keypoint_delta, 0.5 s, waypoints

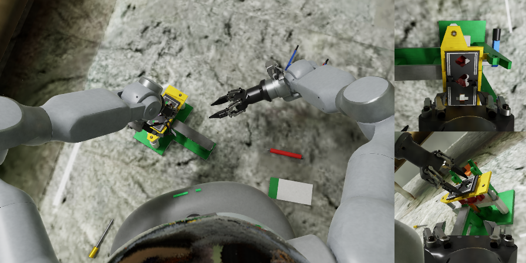R 51 1095 341, -88 41 -22, 10 63 77, 72. L -102 1104 356, 13 96 26, -84 -3 53, 60. Camera 1261, 0 97 24, 100 0 0

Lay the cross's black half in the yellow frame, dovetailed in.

R501501501499497496500503503 L498501504538505470470499514
